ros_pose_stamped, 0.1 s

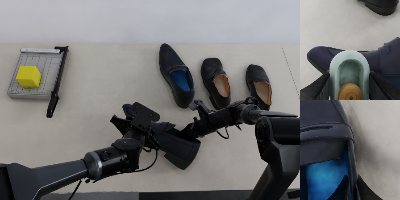R 273 -146 48, -11 79 -60, 41 -51 -75, 6. L 275 -2 148, 63 -15 -76, -49 -84 -24, 42. Camera -11 3 859, 47 -5 -88, -4 -100 4
right_pose: {position: {x: 0.2725, y: -0.1462, z: 0.0477}, orientation: {x: -0.868, y: -0.214, z: -0.045, w: 0.446}}
right_gripper: {position: 0.0063}
left_pose: {position: {x: 0.2754, y: -0.0016, z: 0.1482}, orientation: {x: -0.895, y: 0.283, z: -0.345, w: 0.023}}
left_gripper: {position: 0.0423}

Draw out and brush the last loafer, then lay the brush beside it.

right_gripper: {position: 0.0000}
left_pose: {position: {x: 0.2582, y: -0.0223, z: 0.1465}, orientation: {x: -0.881, y: 0.302, z: -0.362, w: 0.026}}
left_gripper: {position: 0.0001}
